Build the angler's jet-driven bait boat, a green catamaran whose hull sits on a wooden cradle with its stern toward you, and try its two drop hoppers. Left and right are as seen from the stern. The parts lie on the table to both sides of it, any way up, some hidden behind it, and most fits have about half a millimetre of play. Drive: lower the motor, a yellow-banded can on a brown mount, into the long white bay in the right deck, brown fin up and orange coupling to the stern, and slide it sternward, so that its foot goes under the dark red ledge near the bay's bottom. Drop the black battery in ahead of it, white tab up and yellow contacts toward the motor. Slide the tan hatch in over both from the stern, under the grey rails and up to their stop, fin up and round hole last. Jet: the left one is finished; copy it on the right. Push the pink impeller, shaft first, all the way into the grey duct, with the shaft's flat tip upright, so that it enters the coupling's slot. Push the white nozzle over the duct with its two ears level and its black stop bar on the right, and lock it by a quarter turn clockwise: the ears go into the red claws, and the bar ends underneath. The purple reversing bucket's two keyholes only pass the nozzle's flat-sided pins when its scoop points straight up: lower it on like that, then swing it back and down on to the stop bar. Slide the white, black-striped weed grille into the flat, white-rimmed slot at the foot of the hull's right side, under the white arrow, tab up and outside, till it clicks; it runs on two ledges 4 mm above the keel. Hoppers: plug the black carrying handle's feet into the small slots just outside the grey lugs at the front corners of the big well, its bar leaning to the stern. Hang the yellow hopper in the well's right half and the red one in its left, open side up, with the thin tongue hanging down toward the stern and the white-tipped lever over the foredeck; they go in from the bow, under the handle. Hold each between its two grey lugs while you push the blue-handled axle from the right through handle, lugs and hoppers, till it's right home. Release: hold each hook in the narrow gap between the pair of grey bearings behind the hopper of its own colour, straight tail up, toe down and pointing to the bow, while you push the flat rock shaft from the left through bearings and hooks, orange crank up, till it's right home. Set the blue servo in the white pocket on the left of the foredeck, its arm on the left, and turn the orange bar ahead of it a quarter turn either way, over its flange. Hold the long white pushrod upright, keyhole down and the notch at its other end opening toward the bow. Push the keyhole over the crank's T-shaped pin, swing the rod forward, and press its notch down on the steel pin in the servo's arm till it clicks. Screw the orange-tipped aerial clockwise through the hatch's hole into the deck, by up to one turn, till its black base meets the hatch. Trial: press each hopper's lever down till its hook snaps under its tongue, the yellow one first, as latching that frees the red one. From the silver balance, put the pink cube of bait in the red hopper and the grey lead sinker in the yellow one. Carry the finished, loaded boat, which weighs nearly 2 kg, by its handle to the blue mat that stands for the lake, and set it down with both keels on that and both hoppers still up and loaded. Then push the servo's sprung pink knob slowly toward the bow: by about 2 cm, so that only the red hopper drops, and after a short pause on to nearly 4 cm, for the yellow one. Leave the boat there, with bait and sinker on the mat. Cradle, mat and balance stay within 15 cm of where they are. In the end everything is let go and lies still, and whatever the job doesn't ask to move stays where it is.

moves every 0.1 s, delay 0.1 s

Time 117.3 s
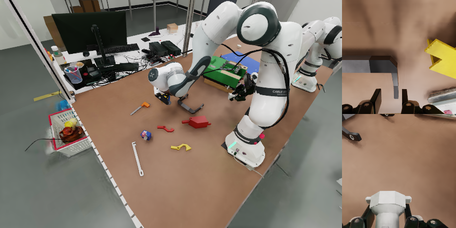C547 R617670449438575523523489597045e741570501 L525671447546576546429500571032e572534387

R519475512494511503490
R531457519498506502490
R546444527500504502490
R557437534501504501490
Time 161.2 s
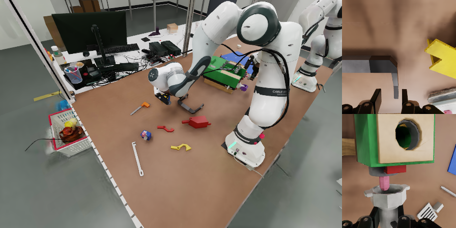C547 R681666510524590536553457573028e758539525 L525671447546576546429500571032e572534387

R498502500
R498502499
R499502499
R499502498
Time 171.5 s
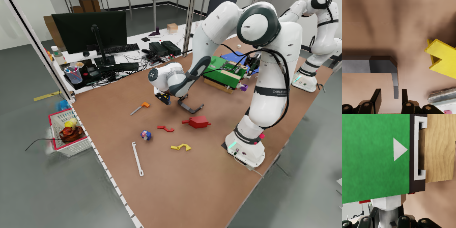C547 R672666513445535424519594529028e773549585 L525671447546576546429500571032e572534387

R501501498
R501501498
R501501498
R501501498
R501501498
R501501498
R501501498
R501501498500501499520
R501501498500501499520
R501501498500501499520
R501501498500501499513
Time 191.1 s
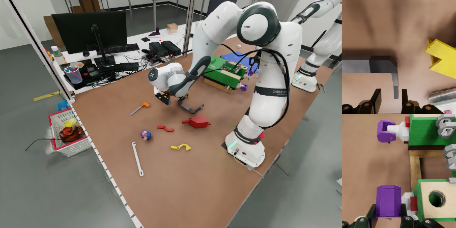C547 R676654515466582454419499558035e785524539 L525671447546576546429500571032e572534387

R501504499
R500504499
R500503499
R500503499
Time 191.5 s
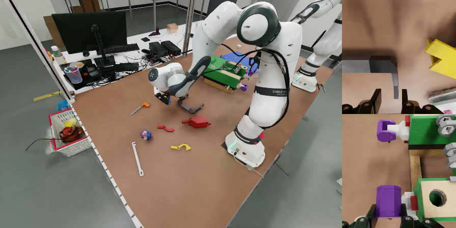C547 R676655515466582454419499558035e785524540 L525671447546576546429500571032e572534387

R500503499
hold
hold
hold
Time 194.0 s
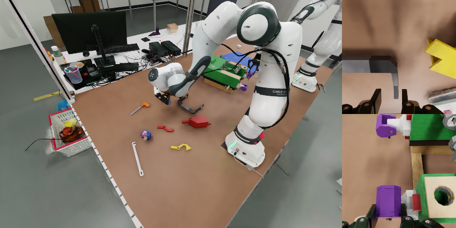C547 R676660515466582454419500558035e781526546 L525671447546576546429500571032e572534387

R500504501
R500503501
R500502501
R500502500
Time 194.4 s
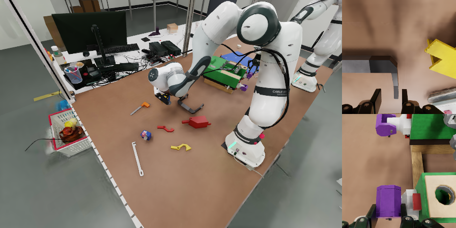C547 R676661515466582454418499558035e780527546 L525671447546576546429500571032e572534387

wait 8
R501502500503500505490
R502501499507500511490
R503501499509501512490
R502499499508501512490
R502498499507501510490
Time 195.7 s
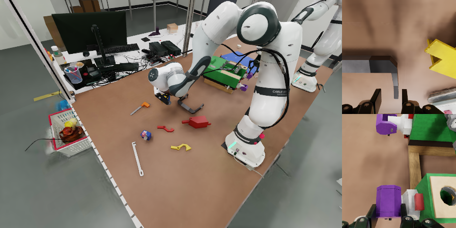C547 R677661515460582458419490557035e780527546 L525671447546576546429500571032e572534387

R502498500505500509490
R501498499504500508490
R500499499502500506490
R499499499501500505490e500497484
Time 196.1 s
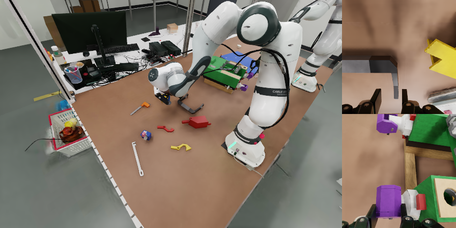C547 R678661514451580466421476556035e778528548 L525671447546576546429500571032e572534387

R499499499502501505490e503494472
R500497498503501505490
R502495498503500506490
R502495499503500506490
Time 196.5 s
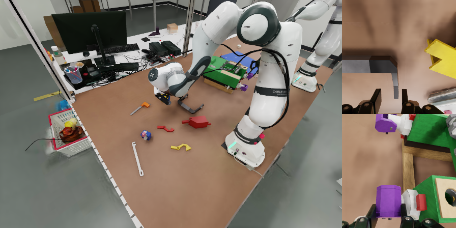C547 R677662514448579468422472556035e777528544 L525671447546576546429500571032e572534387

R502495499502500506490
R503496498502500507490
R503495498501500504490e514495466
R503495498500500504490e513496470
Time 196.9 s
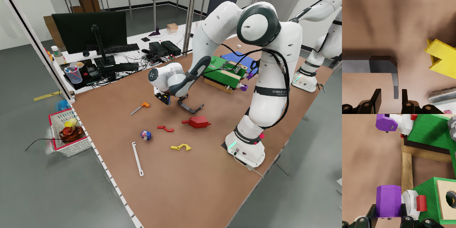C547 R677662514446579471422467553035e779526533 L525671447546576546429500571032e572534387

R503496498499501506490e513497472
R502496498499501504490e514498470
R503496498499501506490e515499463
R503496498499501507490e521502444
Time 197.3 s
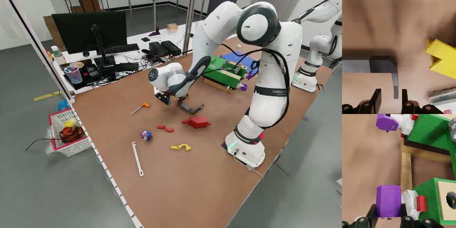C547 R677662514445579473423464552035e781526526 L525671447546576546429500571032e572534387

R503496498500501508490e524506432
R502496497501501509490e526510425
R502496497502500510490e528514419
R502496497504500510490e530518414
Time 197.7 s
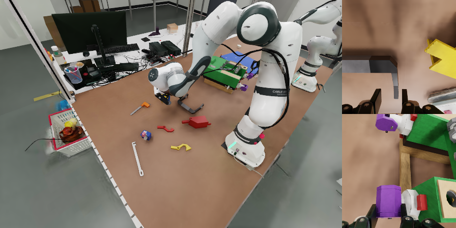C547 R677662514443578473424463553035e782526521 L525671447546576546429500571032e572534387

R502496497504500509490e527517424
R502496497504499508490e524515437
R501496498503499506490
R499498499501500503490
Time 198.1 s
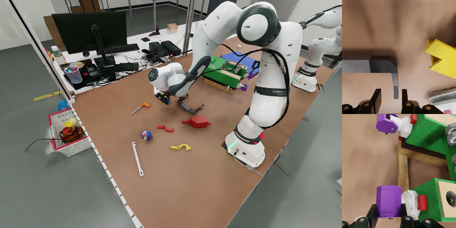C547 R678661514438575475426456551035e788528505 L525671447546576546429500571032e572534387

R498499499498501502490
R497498499496502502490
R497498499495502502490
R497498499496502501490
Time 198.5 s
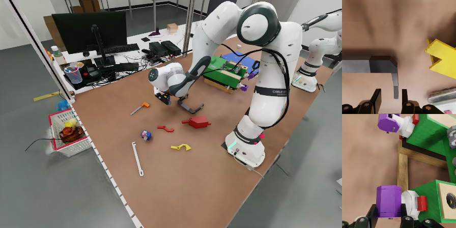C547 R679662514437574476427454550035e790530499 L525671447546576546429500571032e572534387

R498498499
R498498498
R498498498
R498498498
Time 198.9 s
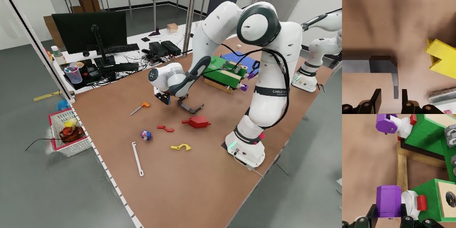C547 R679661514437573476427454551035e790530499 L525671447546576546429500571032e572534387

R498499498
R499500497500500501523
R501501496500500501523
R502502496500499500523
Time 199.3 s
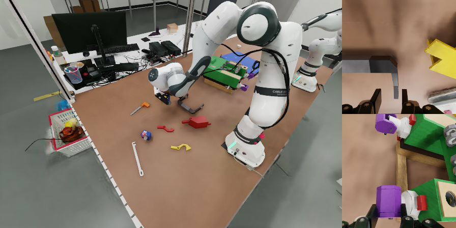C547 R678661514436573475428455553038e790530499 L525671447546576546429500571032e572534387

R505504496501499500516e510513471
R508507496502498499507e513518463
R511511496503499499500
R514516498504499498500
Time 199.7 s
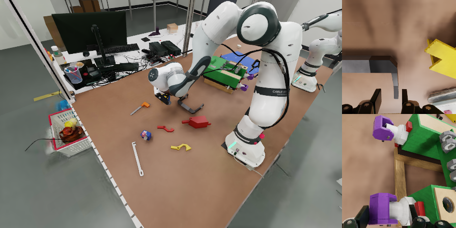C547 R677660512435571473429455554058e791531497 L525671447546576546429500571032e572534387

R515518499504499498500e515528452
R516517500504499498500e516529453
R517516502504500498500
R523505507504500498500
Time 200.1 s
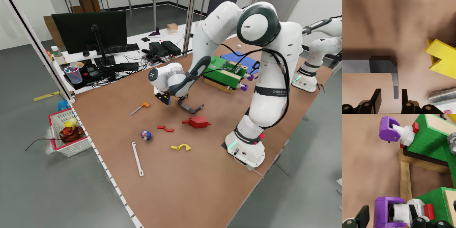C547 R679662510435571472428455553058e795535488 L525671447546576546429500571032e572534387

R528494510504500498500e536512477
R532484513503500498500e545506485
R536481513502499497500
R530489510503499497500
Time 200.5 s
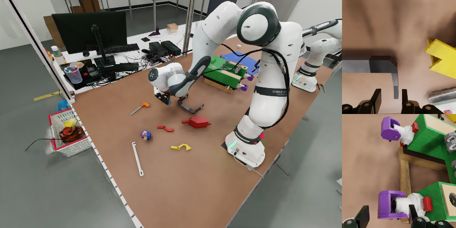C547 R683658512434571474429454554058e802538484 L525671447546576546429500571032e572534387

R523498507503499497500e525507490
R517505505503499497500e514509489
R513508506503499496500
R511507506503499497500
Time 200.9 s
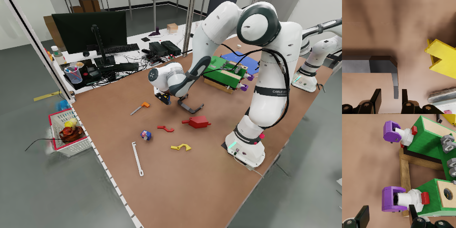C547 R687655512434570474430454554058e810537483 L525671447546576546429500571032e572534387

R510507505503499497500
R508506504502499497500
R506504502
R503503501
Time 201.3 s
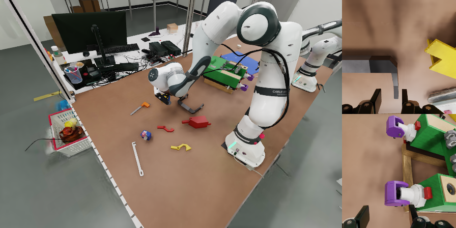C547 R690656514436573475428455553058e811538482 L525671447546576546429500571032e572534387

hold
hold
hold
hold
R509503510500496497474
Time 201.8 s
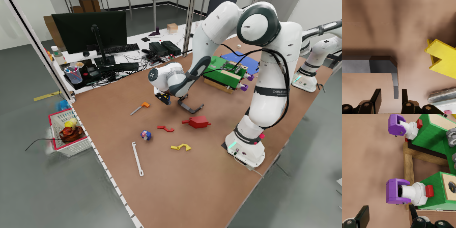C547 R690656514436573475428455552058e811539482 L525671447546576546429500571032e572534387

R518506522499492494474
R523506530498491493476e489501498
R526505537496490492487e481503497
R527504541496489491500
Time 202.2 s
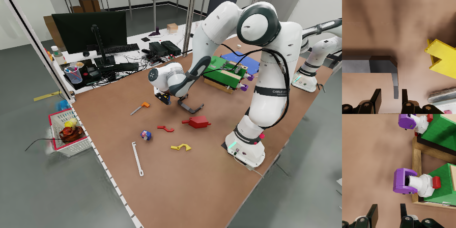C547 R696658519444577470421460546033e809538482 L525671447546576546429500571032e572534387

R523502539497490492500
R522500539497488492500e463499506
R522500537496486492500e457495515
R516499533497487494500
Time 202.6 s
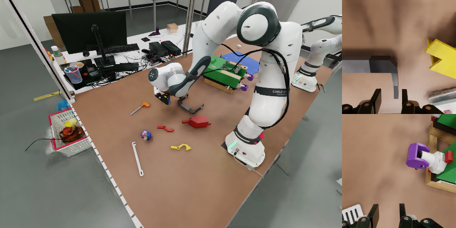C547 R704660529456582463413471540032e803539482 L525671447546576546429500571032e572534387

R514498534496486494500
R514499532495485494500
R507498523495487496500
R504502520493487496500
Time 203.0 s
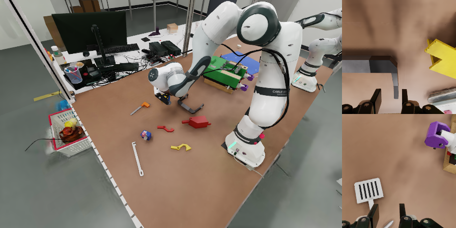C547 R714662541473586456405484527032e790538487 L525671447546576546429500571032e572534387

R502504515492486496500e473474565
R501505512492486497500e479474569
R494504506492489499500
R489505501493491502500
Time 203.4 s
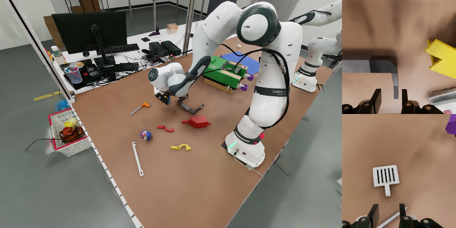C547 R721665546488586450401496516032e782534498 L525671447546576546429500571032e572534387

R486503499495493504500e501479556
R486504499496494504500e505480554
R486503498496495504500
R486503498496496503500
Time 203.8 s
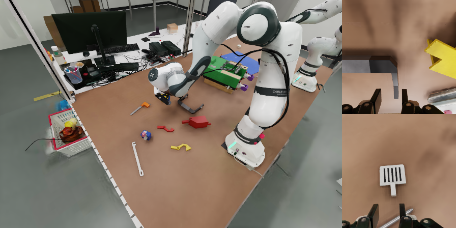C547 R722668546495585447400500509032e779530508 L525671447546576546429500571032e572534387

R486502500496497503500e505486552
R486503501497497503500e505487550
R485502500496497503500
R483498499496498504500
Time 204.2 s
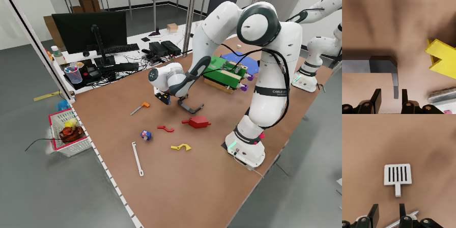C547 R723671545500584445400503504032e778529516 L525671447546576546429500571032e572534387

R482495501497500505500e508492533
R483493502499500505500e510492527
R484493502499501505500
R484492501499501506500
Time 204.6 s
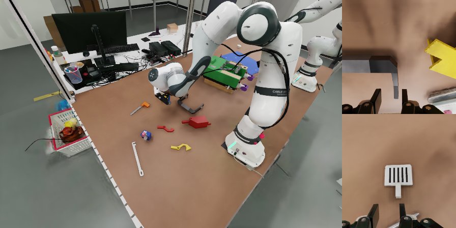C547 R723672545502583444400504503032e777528521 L525671447546576546429500571032e572534387

R484493502499501506500
R487494501498501505500
R491495500498501503500
R496497500
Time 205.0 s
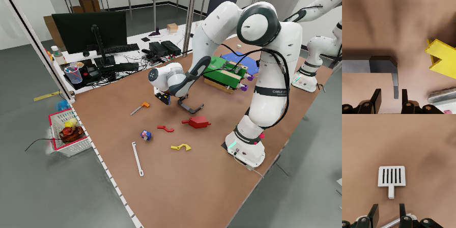C547 R720671545498582443400500504032e779527525 L525671447546576546429500571032e572534387

hold
hold
R502502500
R503503500
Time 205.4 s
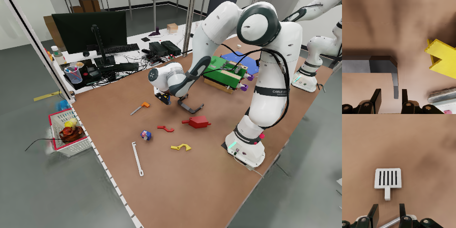C547 R718670545497581442400499504032e780526527 L525671447546576546429500571032e572534387

R503503501
R503502501
R503502501
R503502501
R502502501
R502502501
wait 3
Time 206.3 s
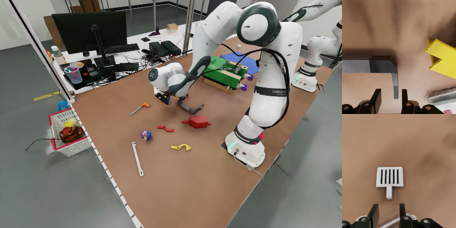C547 R719670545498582443400500504032e779526526 L525671447546576546429500571032e572534387

hold
hold
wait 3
R500509492
R502518484
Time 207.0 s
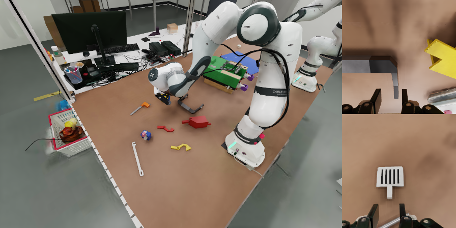C547 R719671545498582443400500504032e779526526 L525671447546576546429500571032e572534387

R503526479e484508493
R504529481e482509493
R503527486
R501522491
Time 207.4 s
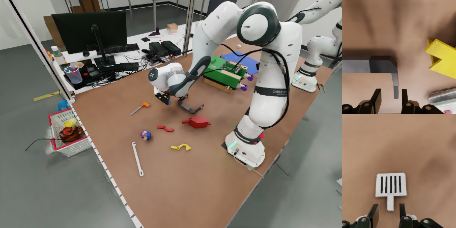C547 R720676538498582442400501504032e776528523 L525671447546576546429500571032e572534387

R500518494
R499515496e489505503
R499513497e492503507
R498511497500499503500
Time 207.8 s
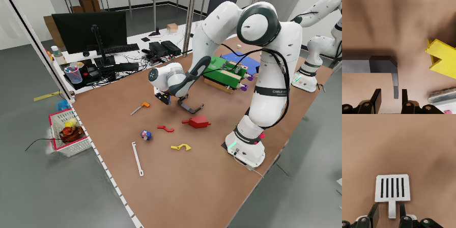C547 R721682535499582443400502504032e772530521 L525671447546576546429500571032e572534387

R496508497499499503500
R496508497499499503500
R497508497
R497507498e495502506
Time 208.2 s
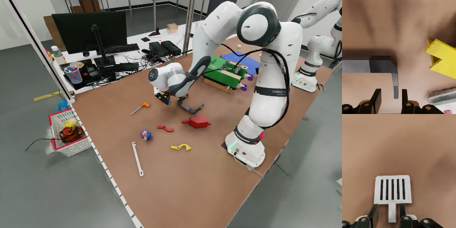C547 R721684534499582443400502504032e771531522 L525671447546576546429500571032e572534387

R497505500e496501507
R496503501
R495501502500499503500
R494500502500499503500
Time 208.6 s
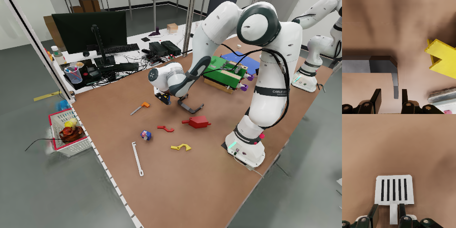C547 R722685533500582443400502504032e770531522 L525671447546576546429500571032e572534387

R494500501500499503500
R495499500
R497499500
R498499499
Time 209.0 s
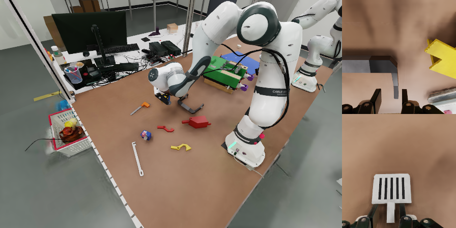C547 R721686534499582443400500503032e769532522 L525671447546576546429500571032e572534387

R499498499
R499498498
R500498498
R500498499
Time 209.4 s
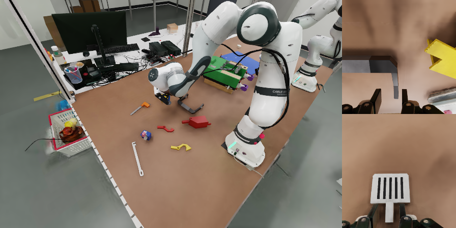C547 R720686534498582443400500503032e769532523 L525671447546576546429500571032e572534387

hold
hold
hold
R502500500
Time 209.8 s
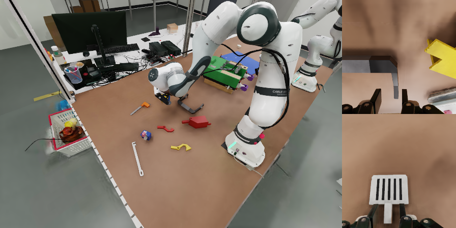C547 R720685533498582443400499503032e770531523 L525671447546576546429500571032e572534387

R502501500
R502501500500500499467
R502501500500500499467
R502487500500500499470
R501473500500501500481
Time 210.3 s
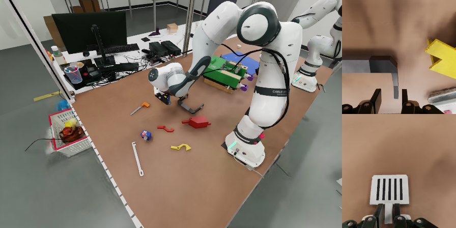C547 R720685533498582443400499503015e771531524 L525671447546576546429500571032e572534387

R492458506500506500490e555473545
R483447509499512500490e570471560
R473450513498515501490
R466458518498517502490
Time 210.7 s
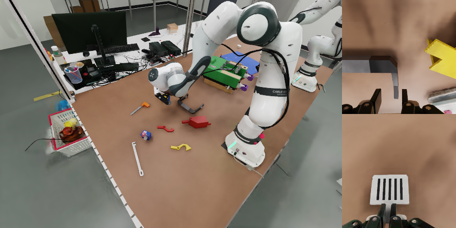C547 R717677537497584445400501508010e779526531 L525671447546576546429500571032e572534387

R466469520499516502490
R464482522500514500490
R462491523501513498490
R460496523501512497490
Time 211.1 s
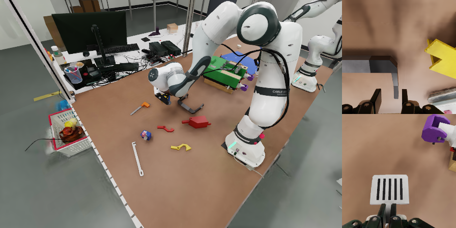C547 R707666543483582445403497525010e788523539 L525671447546576546429500571032e572534387

R457503523501513497490e455515470
R455508523500513496490e448519467
R456511522500512496490
R453516517501512495490
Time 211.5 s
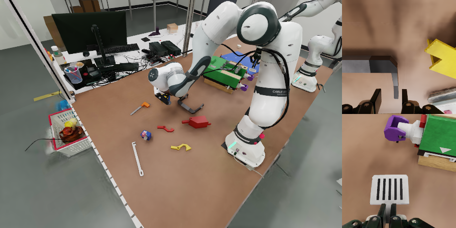C547 R697664548475581447408496538010e783524537 L525671447546576546429500571032e572534387

R451519513500512496490
R453520509500511496490
R459522501499509496490
R466522494499507496490
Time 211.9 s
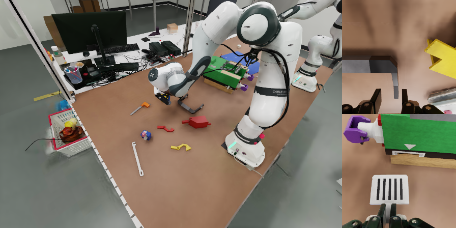C547 R682666553468581452414497552010e771530530 L525671447546576546429500571032e572534387

R472521490499506497490
R478518489499504497490
R482514490499502498490
R485511491
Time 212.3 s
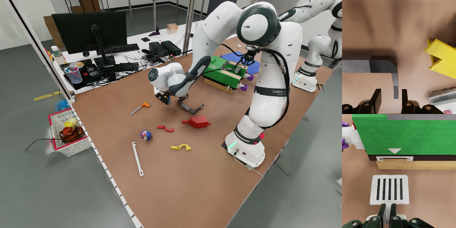C547 R676670550466581453418498557010e765534526 L525671447546576546429500571032e572534387

R486509491
R488508491
R488508490
R489508490
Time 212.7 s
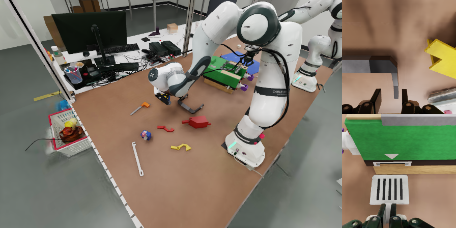C547 R673670548465581453418498558010e764535524 L525671447546576546429500571032e572534387

R490508491
R492509494
R493509495
R494509496
